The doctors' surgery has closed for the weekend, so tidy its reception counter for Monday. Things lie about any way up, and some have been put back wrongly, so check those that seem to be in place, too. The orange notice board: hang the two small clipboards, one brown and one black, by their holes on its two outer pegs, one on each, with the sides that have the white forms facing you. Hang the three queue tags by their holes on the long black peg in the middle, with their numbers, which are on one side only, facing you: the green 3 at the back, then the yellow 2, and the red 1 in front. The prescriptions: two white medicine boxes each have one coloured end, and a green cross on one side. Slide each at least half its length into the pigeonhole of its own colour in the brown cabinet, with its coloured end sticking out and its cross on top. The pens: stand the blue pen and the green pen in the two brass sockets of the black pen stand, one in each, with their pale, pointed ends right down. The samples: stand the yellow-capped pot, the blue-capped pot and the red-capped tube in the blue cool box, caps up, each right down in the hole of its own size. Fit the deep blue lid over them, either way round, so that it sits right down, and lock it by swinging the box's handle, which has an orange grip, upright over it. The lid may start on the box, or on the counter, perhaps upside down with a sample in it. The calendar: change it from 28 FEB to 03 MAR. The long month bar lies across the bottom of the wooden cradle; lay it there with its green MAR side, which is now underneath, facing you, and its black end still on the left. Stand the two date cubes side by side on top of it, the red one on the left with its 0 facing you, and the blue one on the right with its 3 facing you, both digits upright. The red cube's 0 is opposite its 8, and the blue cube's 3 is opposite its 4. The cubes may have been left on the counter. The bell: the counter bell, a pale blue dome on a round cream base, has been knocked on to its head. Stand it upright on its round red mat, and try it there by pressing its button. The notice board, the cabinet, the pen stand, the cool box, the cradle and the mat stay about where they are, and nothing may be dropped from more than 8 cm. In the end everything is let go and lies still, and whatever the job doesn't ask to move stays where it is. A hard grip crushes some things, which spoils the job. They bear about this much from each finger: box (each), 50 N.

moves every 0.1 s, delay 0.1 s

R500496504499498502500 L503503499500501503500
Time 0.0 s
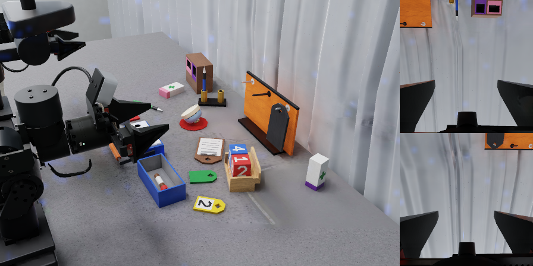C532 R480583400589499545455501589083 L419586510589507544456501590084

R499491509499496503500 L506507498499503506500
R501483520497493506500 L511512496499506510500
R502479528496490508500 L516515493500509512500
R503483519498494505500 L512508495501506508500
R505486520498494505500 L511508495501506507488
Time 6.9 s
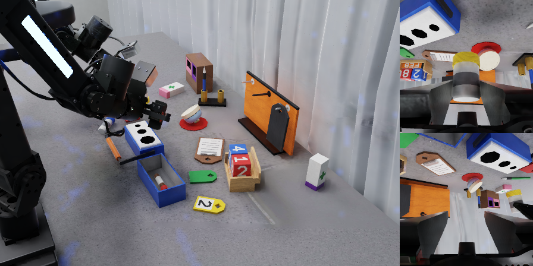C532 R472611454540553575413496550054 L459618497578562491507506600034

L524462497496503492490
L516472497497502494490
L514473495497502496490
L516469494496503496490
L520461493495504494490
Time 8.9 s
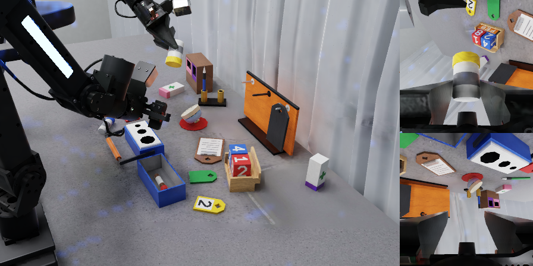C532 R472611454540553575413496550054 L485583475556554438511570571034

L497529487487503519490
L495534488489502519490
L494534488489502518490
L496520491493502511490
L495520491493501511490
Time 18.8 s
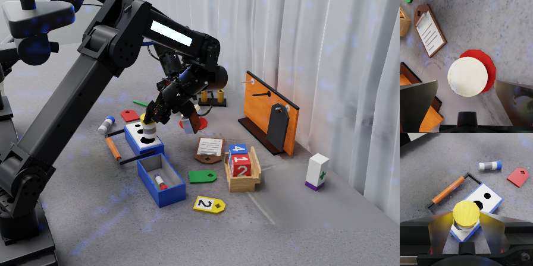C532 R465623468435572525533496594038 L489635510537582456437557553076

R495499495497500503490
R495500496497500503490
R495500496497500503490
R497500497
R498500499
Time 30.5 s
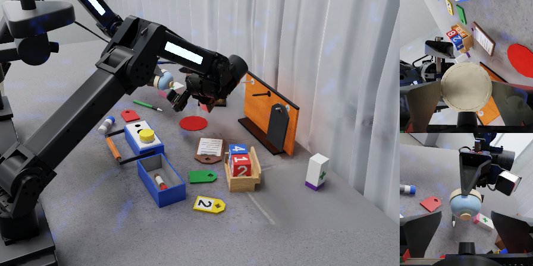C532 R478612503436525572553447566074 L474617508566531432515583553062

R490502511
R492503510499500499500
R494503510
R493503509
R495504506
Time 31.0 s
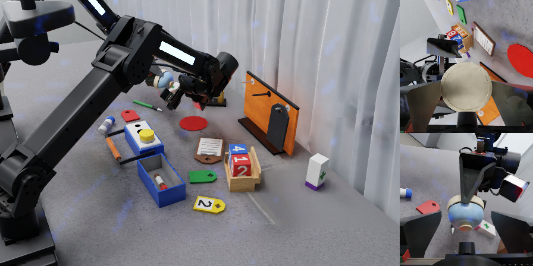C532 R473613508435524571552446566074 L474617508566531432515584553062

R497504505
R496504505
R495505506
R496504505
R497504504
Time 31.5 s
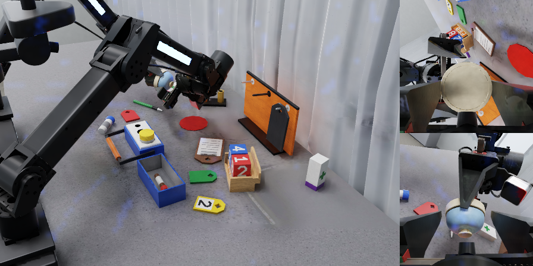C532 R471614510434525571552446566074 L474617508566531432515584553062

R498504503
R498504503498501499475
R498504502498501499475
R499503501498501499485
R500503501499501499489
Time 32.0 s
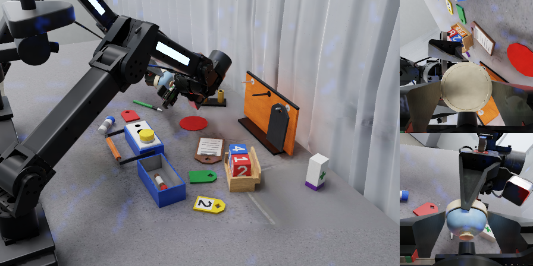C532 R470614511435525571552446566061 L474617508566531432515583553062

R500503501499501499489
R500503501499501499489
R500502501
hold
hold
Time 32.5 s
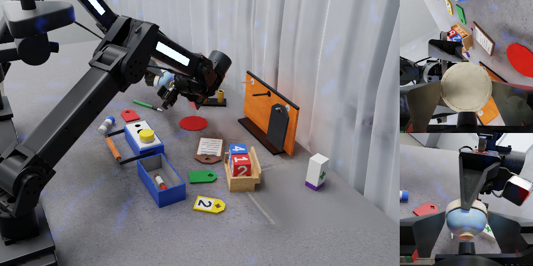C532 R470615511435525571552447566061 L474617508566531432515583553062

hold
L500500500500500500514
R500502501 L500500500500500500511
L498499502500500500507
R501498499 L495498505
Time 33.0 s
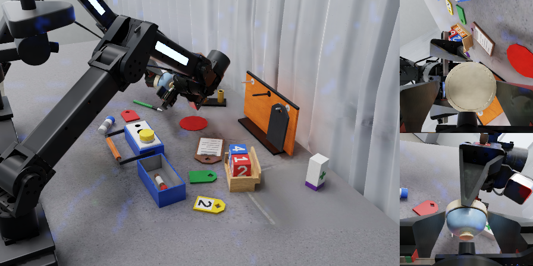C532 R470616511436527572552447567061 L474617508566531432515584553072

R503499499501498498490 L489495512
R505501499502497494490 L483492517
R506505499503496488490 L483492517
R507508497503495484490 L486494512
R507506497505492482490 L492499507
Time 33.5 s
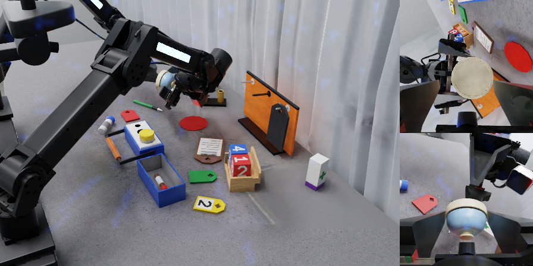C532 R472617512437533570544440567061 L469614514567530432515584552072

R506505496505491481490 L496501502
R505506495505491481490 L499502501
R505506496505491481490 L499503502
R506506497506491481490 L499503501
R506506497506491481490 L499502501
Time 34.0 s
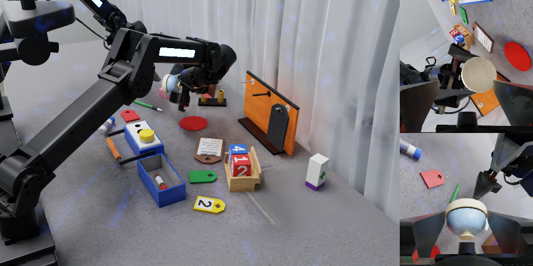C532 R475620511441548565514427567061 L467613514566530432515584552072

R506505498506491481490 L499503501
R506505498506491480490 L499503501
R505505499506491480490 L499502501
R506503500506491480490 L500502501
R508499502507490479490
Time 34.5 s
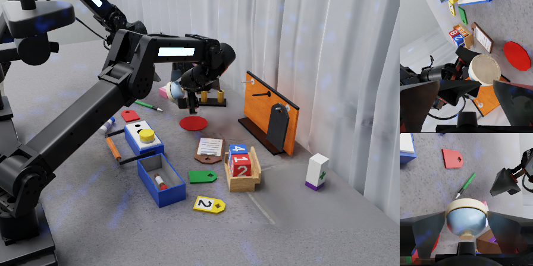C532 R479625509450561561483424562061 L467613514566531432516584553072

R508499502508490479490
R508500501507491480490
R508499502508491479490
R509499503508491479490
R509499504508491479490
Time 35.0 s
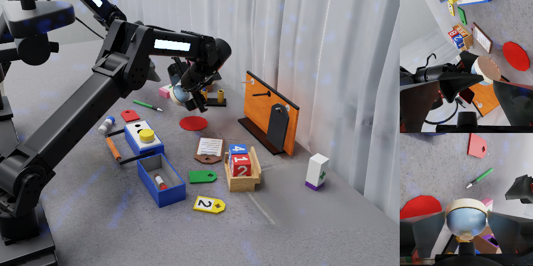C532 R482627508463571560452430553061 L467614514566531432515583553072

R510500504508490479490
R509500504507490479490
R509502503506489479490
R509503503505488479490
R509506503503487480490
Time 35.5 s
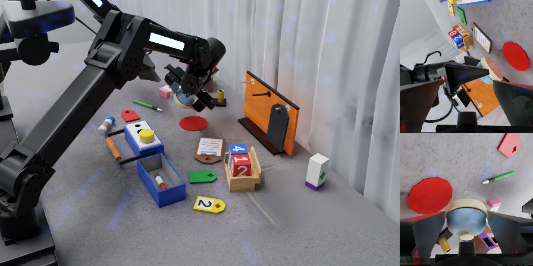C532 R486631508478577560425447540061 L467614514566531432515583553072

R509508503501487481490
R508511503500486482490
R507514503499486482490
R507515502498486482490
R507512503499487484490
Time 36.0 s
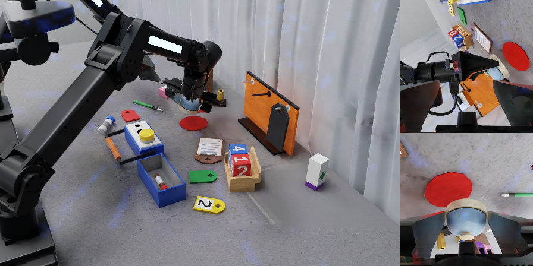C532 R490637507490583554407473524061 L467614514566531432515583553072

R505507504500490488490
R504505503500492491490
R504504504501493492490
R503505504501493492490
R503506504500493492490
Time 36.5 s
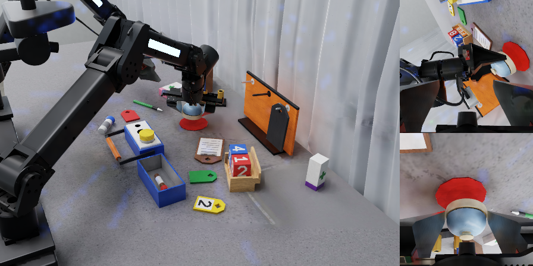C532 R493642507498586550401491512061 L467614514566531432515583553072

R501504503500495495490
R501504503500495496490
R502503503501495496490
R501502503501496497490
R500500503502498499490
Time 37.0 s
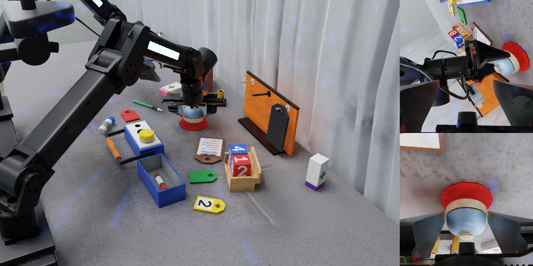C532 R494644507502587548400500505061 L467614514566531432515583553072

R498499504
R498499503
R499497504
R499497504
R499497504
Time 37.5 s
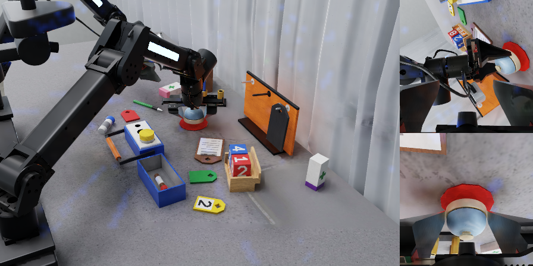C532 R494645507503587549400501504061 L467614514566531432515583553072

R499497503
R499499502
hold
hold
hold
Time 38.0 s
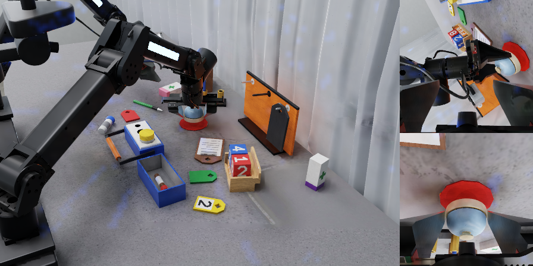C532 R494644508502587550400500504061 L467614514566531432515583553072

R500500500502500500490
R500500500504500499490
R500500500503500499490
R502498502503500499490
R502500501
R501502500502500499490
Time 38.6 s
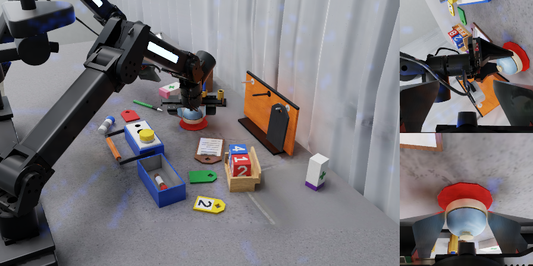C532 R493645508502585553400501503061 L467614514566531432515583553072

R502504499
R502505499
R502505500
R501507499
R501507498
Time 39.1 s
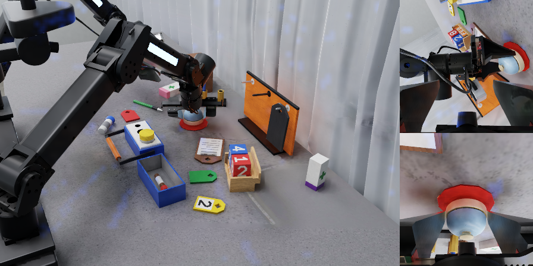C532 R493647508503584555400502503061 L467614514566531432515583553072

R500506498
R500504498
R500503498
R500503498
R500503498
R501502499
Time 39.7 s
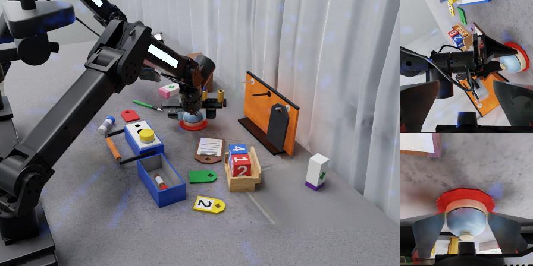C532 R493648508503584554400502503061 L467614514566531432515583553072

R501502498
R500502499
R500501499
R501501499
R500501499
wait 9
R500501499500500500517 L502502499502500499500
R500501499500500501517 L504504498504500498500
R500499500500500501512 L509508497509499495494
R498497501 L514510495513499492494
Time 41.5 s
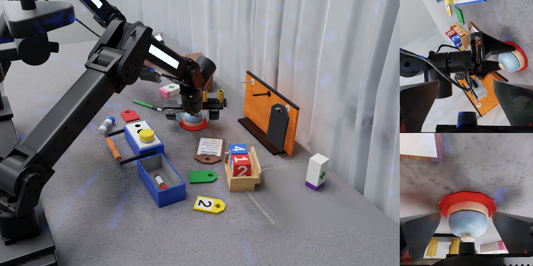C532 R494649508504584554400502504076 L468615514567532433516582556071

R498492498 L519510495517499489481
R498486495 L521510496518499488484
R499477489 L522511497519498488474
R501469487 L522511497519498488481
R502471479498500499500 L520512497518498488472
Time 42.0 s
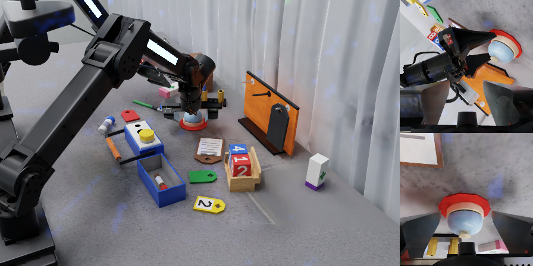C532 R493645504503585552400501504076 L476621511573538443526561574040

R502477471494501500500 L519512496517498489481
R501485476494501500500 L514508498513498492490
R500490473493501500500 L512506498511498493482
R500491468491501500500 L512507498512499492483
R500491463489501501500 L513509497513499492494
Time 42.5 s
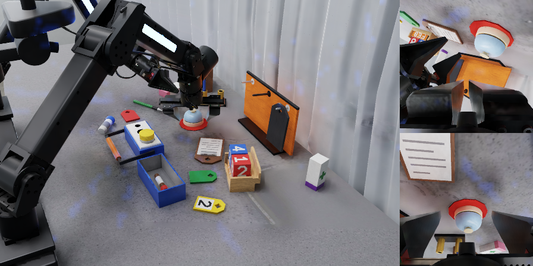C532 R493638491503590543400501505076 L483626510579539453531540586003

R501491477493500500500 L509505498509500494500
R499492476493500501490 L509504499509499494500
R496491470491500501490 L510506498511499493500
R496489462489500501494 L513508496513499492500
R499491475493500500500 L508505497509500494500
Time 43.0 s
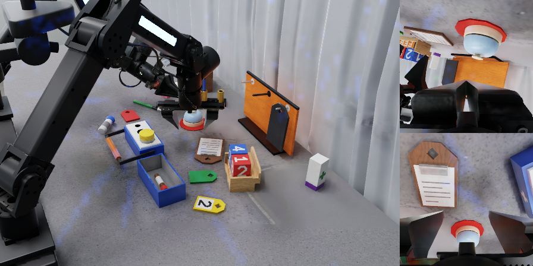C532 R492636476502596528400500506068 L488630508583538460533524591000

R497491476493500501489 L508504498508499494500
R495490471492500502489 L509505498509499493500
R493487463490500502494 L511507497511499493500
R497490475494500501500 L508504498508499495500
R495490476493499501490 L506501500506499496500
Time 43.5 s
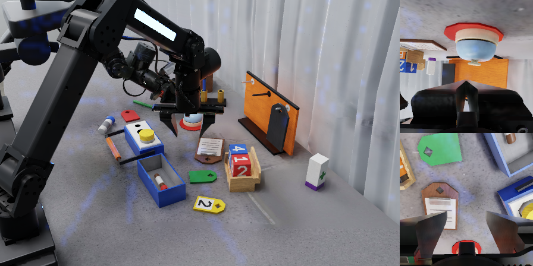C532 R491633461500599514400499507057 L492633507587536466533509594000

R492489471492499502490 L505500500505499496500
R491487463490499502494 L505501499505500496500
R495489476494500501500 L503501498504500497500
R493490476494498502490
R489488472493497503490
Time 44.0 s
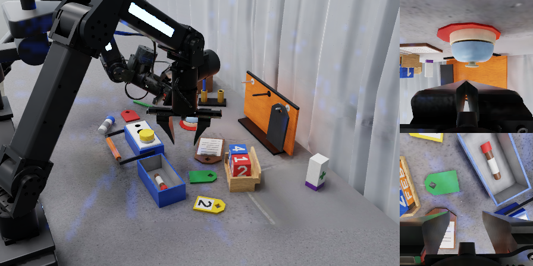C532 R488630449497600501400497506046 L494634507588535468533502594000

R487486464491496503494
R484489465493491502486
R481492467496486503486
R481498479501482502492
R484502490505480501500
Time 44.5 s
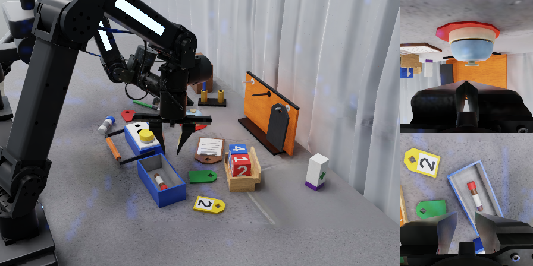C532 R481627433493599490400493494026 L494634507589534469533501594000

R487507499508479499500
R487510503509479498500
R490514508508484498500
R495514511505489497500
R498513512504493497500
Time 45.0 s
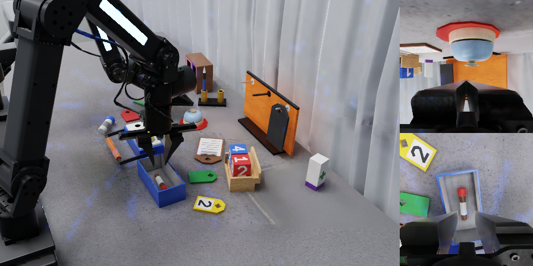C532 R475633431497600495406496466025 L494634507589534469533500594000

R498511509502495498500
R499507506502497498500
R499505505
R500505505501499499500
R500505506
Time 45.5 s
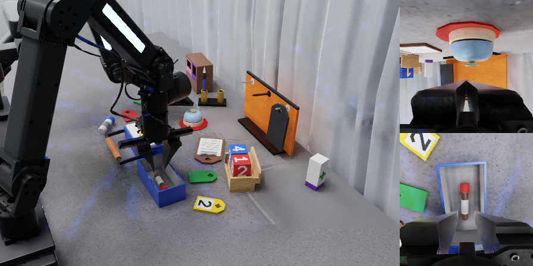C532 R474638434500600496408499460025 L494634507589534469533500594000

R500505506500500498500
R500504506
R501502505
R500500503
R500498503
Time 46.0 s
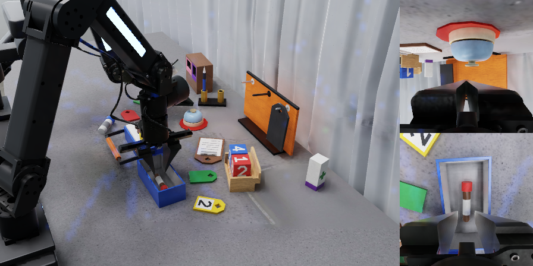C532 R474641435502600495409500459025 L494634507589534469533500594000

R500498502
R499498502
R500497503
R499498502
R499498502
R499498502
R499499501
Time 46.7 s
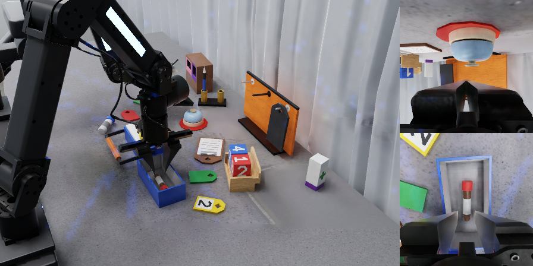C532 R474641435502600496409501459025 L494634507589534469533500594000

hold
hold
hold
L500502501
L500503502
L500507503
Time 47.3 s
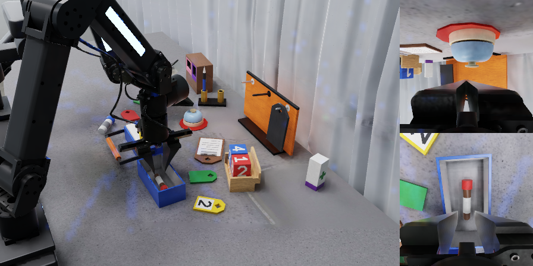C532 R474641435502600496409501460025 L494635506589535469533501594000

L501508504
L500505503
L500504502
L501503503
L500503502
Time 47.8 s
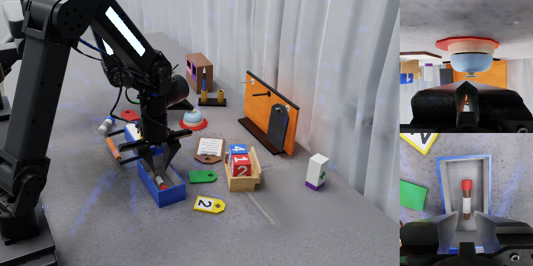C532 R474641435502600496409501460025 L494638507589535469533500594000

L500503502
L499504502
L498506501499500502500
L497508501499500504500
L496510501498499505500
